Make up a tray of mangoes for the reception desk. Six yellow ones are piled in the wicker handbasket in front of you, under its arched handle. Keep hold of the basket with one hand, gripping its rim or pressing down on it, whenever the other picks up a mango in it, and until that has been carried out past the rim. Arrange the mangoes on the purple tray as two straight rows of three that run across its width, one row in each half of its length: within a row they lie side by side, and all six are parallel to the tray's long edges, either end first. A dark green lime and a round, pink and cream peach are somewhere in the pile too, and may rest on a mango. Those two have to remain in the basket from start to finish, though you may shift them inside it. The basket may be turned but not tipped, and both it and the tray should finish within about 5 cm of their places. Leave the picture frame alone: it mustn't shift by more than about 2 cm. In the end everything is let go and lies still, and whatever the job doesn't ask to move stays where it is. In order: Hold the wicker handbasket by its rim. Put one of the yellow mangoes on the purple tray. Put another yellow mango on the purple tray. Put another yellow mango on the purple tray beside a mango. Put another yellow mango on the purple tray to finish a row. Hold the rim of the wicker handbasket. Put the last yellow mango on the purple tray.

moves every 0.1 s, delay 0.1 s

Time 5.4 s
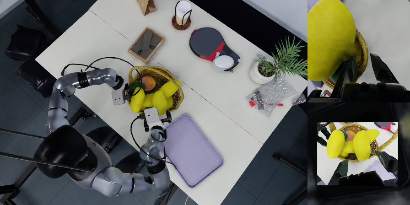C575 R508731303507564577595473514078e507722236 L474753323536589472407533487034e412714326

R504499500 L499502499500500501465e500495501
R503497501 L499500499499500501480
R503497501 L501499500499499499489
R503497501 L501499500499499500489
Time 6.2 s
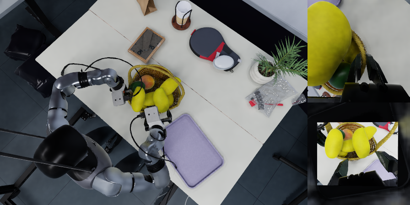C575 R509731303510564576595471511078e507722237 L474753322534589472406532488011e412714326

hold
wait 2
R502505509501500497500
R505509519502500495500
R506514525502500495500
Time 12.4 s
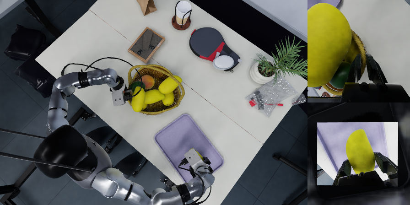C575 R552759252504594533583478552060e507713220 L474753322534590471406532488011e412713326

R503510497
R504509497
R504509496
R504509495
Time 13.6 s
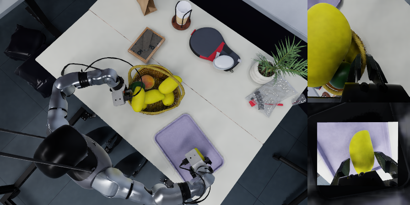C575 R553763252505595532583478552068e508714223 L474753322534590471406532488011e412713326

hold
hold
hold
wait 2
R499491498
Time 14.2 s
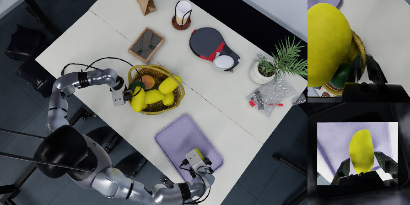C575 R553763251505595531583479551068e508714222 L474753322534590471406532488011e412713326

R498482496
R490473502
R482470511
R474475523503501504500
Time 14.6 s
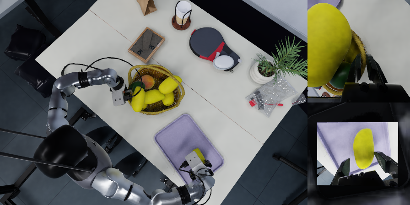C575 R552758248505596528583480551068e507711218 L474753322534590471406532488011e412713326

R469482535505503508500
R472487533504504509500
R473489529503506511500
R473490530504508513500
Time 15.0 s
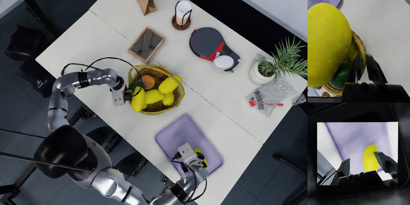C575 R542753257497595531586487549068e506708214 L474753322534590471406532488011e412713326

R477492526504507512500
R476492526503507514500
R475490529504509515500
R480492524503507512500e505498511
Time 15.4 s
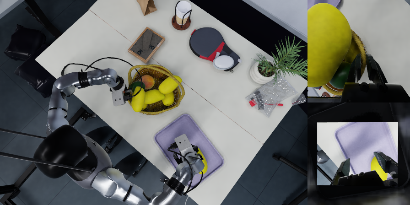C575 R533751267486592535591499540068e507709217 L474753322534590471406532488011e412713326

R480492524503508513500e505497512
R478490527503508515500
R481493523503507513500
R481490523502507513500
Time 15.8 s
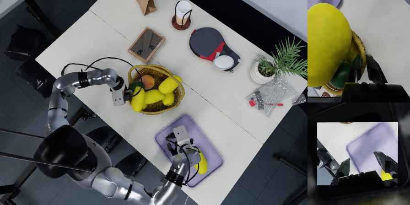C575 R525748275473588540594514532068e509709222 L474753322534590471406532488011e412713326

R479487528503507514500
R481487526503506512500
R482487525501506513500
R481484528501505514500
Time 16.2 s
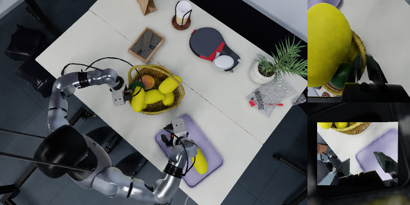C575 R518746284463582544593528525068e510711228 L474753322534590471406532488011e412713326

R480484530501504514500
R480484528499503514500
R479481529499502515500
R479481530499502515500e499489530
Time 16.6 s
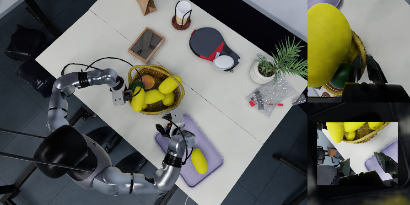C575 R511741294452575546588543521068e511710237 L474753322534590471406532488011e412713326

R479482529498502515500e497488530
R481484527498501514500
R481488524498500513500
R487489518499500510500
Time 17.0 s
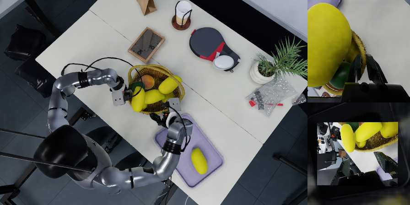C575 R505736302442567546580557518068e510708247 L474753322534590471406532488011e412713326

R488492515500501508500
R489495514500501507500
R488495513501501506500
R490494512502501505500
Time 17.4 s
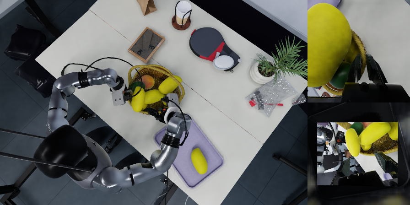C575 R501735307435561545573567515068e508707252 L474753322534590471406532488011e412713326

R491493511503500504500
R491495511502500504500
R491495510502500504500e498495506
R491495510502500504500e498495506
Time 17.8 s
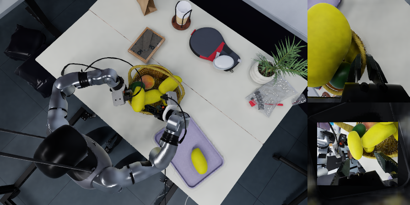C575 R498735310432557547569571514068e507708255 L474753322534590471406532488011e412713326

R492495508502499503500
R494495506
R496494505
R496494504502498499500
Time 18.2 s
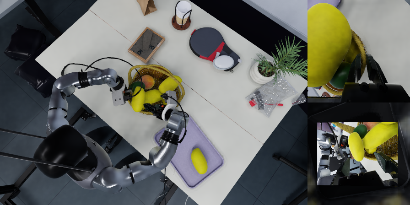C575 R497735311430554547566574512068e507708255 L474753322534590471406532488011e412713326

R496494504502498499500
R496493504502498499500
R497495503
R498497502
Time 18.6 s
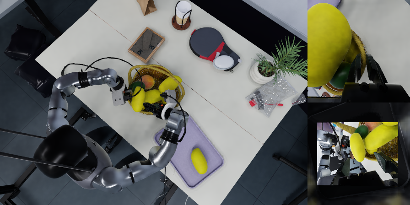C575 R496734312430554547566574514068e507707256 L474753322534590471406532488011e412713326

hold
hold
hold
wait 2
R504499503502503495514
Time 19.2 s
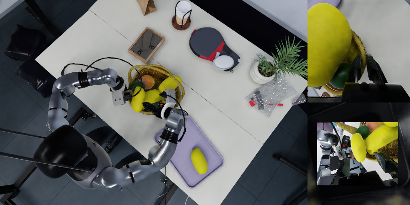C575 R496734312430553547566574515068e507707256 L474753322534590471406532488011e412713326

R508498506504505490514 L500500499
R511497509506508486508 L502500494500496500490
R512498510508509485500 L503500489500493500490
R513499511509510485500 L504500485500489500490
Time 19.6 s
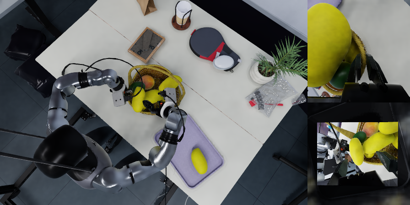C575 R498733315439559552575565514081e507707255 L474753321534590472406532486011e412713326

R512497511511509484500 L505501483501487499490
R512497511511510484500 L507501482501486499490
R511497511511509483500 L508501482501485500490
R510496511510510483500 L510501481500485500490
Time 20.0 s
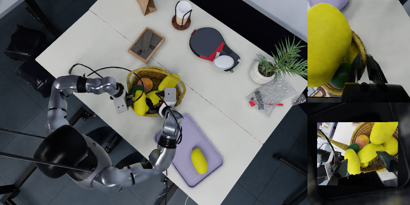C575 R504733319461563567589544511081e507712252 L476753315539589478410532471011e411714326

R510498511509510483500 L510501481500485500490
R510498510507512483500 L510501482501485500490
R511500509505513483500 L509501483501486500490
R508500505502509488500 L505501490501491500490
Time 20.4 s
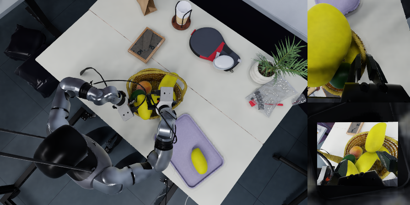C575 R507732323482562576597524503081e506717252 L480753308542589484417531455011e417715326

R509501504500510488500e498502503 L504501493501493500490
R511503505499513486500e496503506 L505501494501493500490
R506504508499514485500 L504501495501495500490
R505504507499513485500 L501502499502497500490
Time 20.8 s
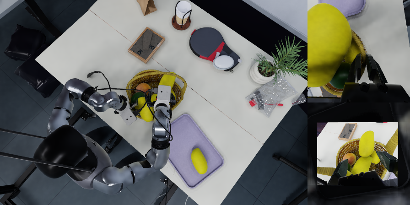C575 R510732325503563578599508490081e505718255 L482753305543589488421531447011e421717325

R507503503499510489500
R508502503500509490500
R508504504501508490500
R507505505501508490500e498503502
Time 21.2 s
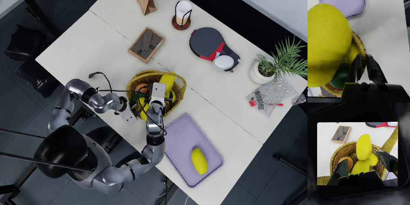C575 R511732328519561577598495480081e502721258 L482753304543590489422531446011e422717324

R507506504501508490500e499502500
R501506503500504495500
R499504502
R499504500
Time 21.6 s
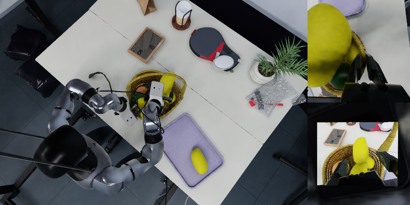C575 R513733329531558576595486472081e501721259 L482753304543590490422532446011e423717324

R499503500
R499503500
R499503500
R500503499
R500502499
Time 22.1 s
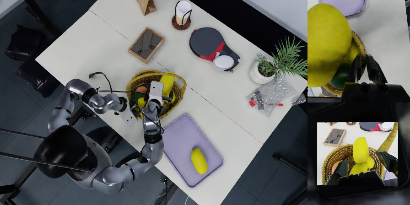C575 R513733329531558576595485472081e501721259 L482753305543590490422532446011e423717324

hold
hold
hold
R505509509499502499500
R509517518499503499500
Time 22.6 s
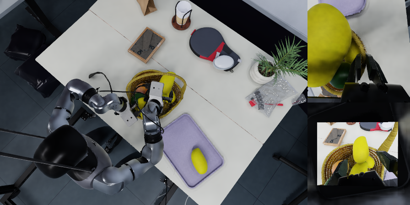C575 R513734329531558575595486472081e501721259 L482753305543590490422532446011e423717324

R510514516500503498500
R509511516501502498500
R508509516
R509510517
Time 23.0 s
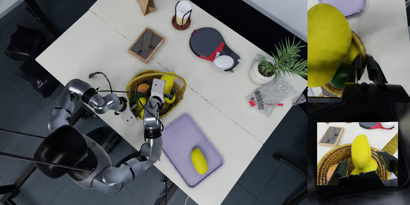C575 R515740334532559574594486470081e499721261 L482753305543590490422532446011e423717324

R508506513
R506505511
R505503510
R505502509
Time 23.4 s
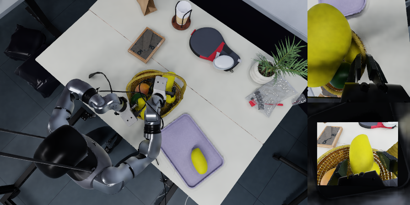C575 R517744338533559573594486469081e498720264 L482753305543590490422532446011e423717324

R505501508
R504501508
R503501508
R503500508
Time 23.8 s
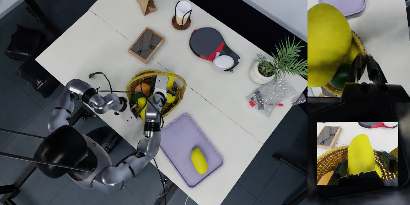C575 R519746340533559573594486469081e497720265 L482753305543590490422532446011e423717324

R502498506501500498460
R502496504501500498460
R501495502501499498460
R501495502500499498460
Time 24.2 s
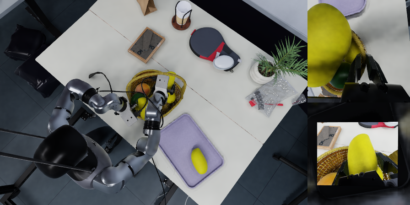C575 R519747341533559573594486468063e496720266 L482753305543590490422532446011e423717324

R500495502500499498460
R501495502501500498460
R500496501
R499497501
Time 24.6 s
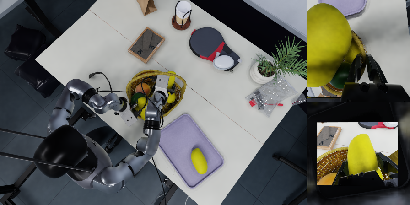C575 R519747342534559574594485469062e496719266 L482753305543590491422532446011e423717324

hold
hold
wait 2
R501498498499496500490
R502496495498491499490
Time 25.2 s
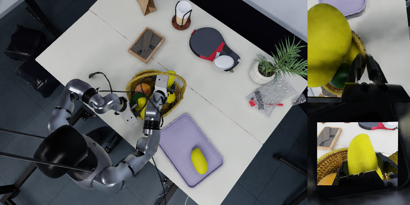C575 R519746342534558574594485469062e497719266 L482753305543590491422532446011e423717324

R504494488497486498490
R505492482497483496490
R502492478497480496490
R502494475496479496490
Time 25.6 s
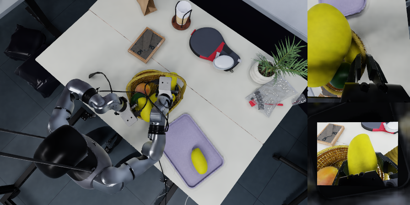C575 R522743337524559577597481484062e502717260 L482753305543590491422532446011e423717324

R500494474497478497490
R503494472497478496490
R501494472497477497490
R505493469497478497490
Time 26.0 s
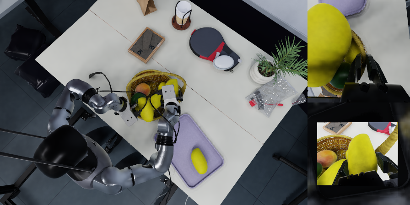C575 R524740328507562578597476510062e508713250 L482753305543590491422532446011e423717324

R506493465497479497490
R507493462497480498490
R507495471497486499490
R507495471498490500490
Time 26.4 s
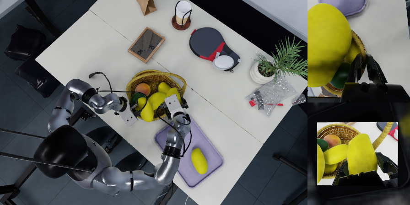C575 R526737316490565575590474535062e510710240 L482753305543590491422532446011e423717324

R507496466497492502490
R510494459497493502490
R507494459498493504490
R506497459498495505490
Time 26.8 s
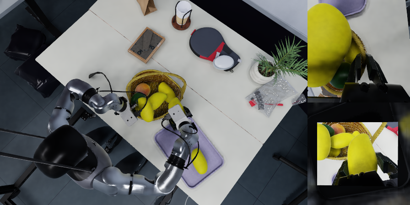C575 R528736304482569570586476546062e511708233 L482753305543590491422532446011e423717324

R505499459498496506490
R503509466500495505490
R501518472501494503490
R502521477501495502490
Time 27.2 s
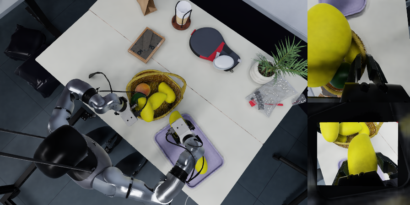C575 R529739292475571565584482552062e510707226 L482753305543590491422532446011e423717324

R504517482
R506516487
R505514490
R506512492502502500490
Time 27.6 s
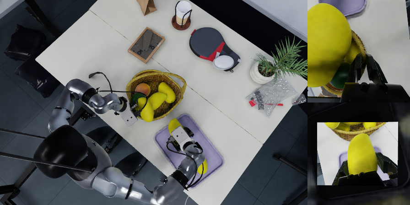C575 R528747285470571564580483557062e509710223 L482753305543590491422532446011e423717324

R506510493
R506509494
R505508493
R505508493
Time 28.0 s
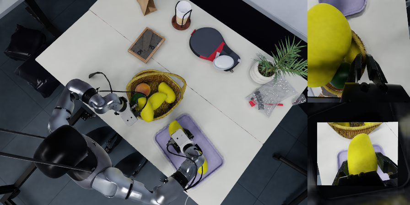C575 R529751284470570564580482557062e509712223 L482753305543590491422532446011e423717324

R505508493
R505508494
R504506494
R504503495
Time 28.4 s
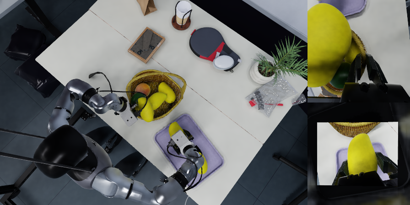C575 R529753283470570565580482557062e508713223 L482753305543590491422532446011e423717324

R504502495
R504501495
R504501496
R504501496
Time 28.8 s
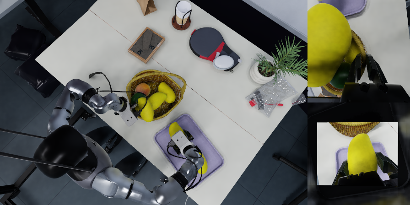C575 R529754283470570565580482557062e508713223 L482753305543590491422532446011e423717324

R503500497
R502500498
hold
R501498500
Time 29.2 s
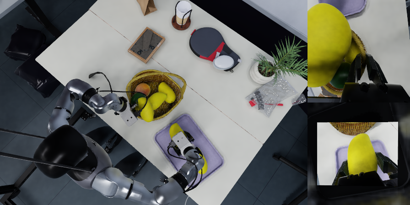C575 R530755282471571565581483556062e508713223 L482753305543590491422532446011e423717324

hold
hold
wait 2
R502503499499498497490
R504506498499496495490
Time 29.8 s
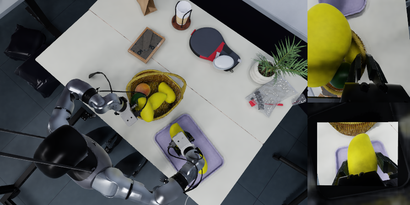C575 R530754282471570565581482555062e508714223 L482753305543590491422532446011e423717324

R505509498498494492490
R505511498498493491490
R504511499497492491490
R504512499497492491490
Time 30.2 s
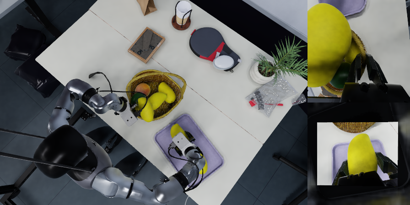C575 R532756281473572564577477559062e508714225 L482753305543590491422532446011e423717324

R504513499497492491490
R503514499497492492490
R502513500497495494490
R502512499497497496490
